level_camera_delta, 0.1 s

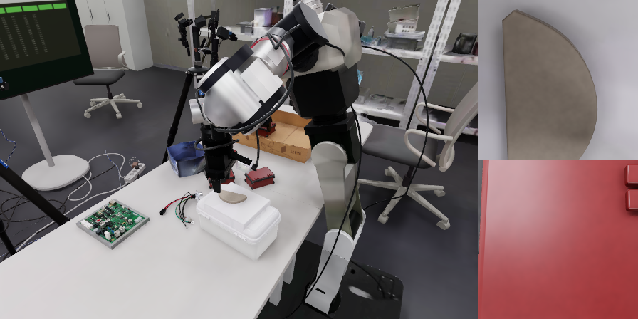R 122 689 1422, 22 90 37, 85 0 -52, 73. L -56 544 741, 6 100 -2, -32 0 -95, 66. Camera 745, 0 53 85, 100 0 0

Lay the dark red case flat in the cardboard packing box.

R500506497498500501498 L500500500500500500501
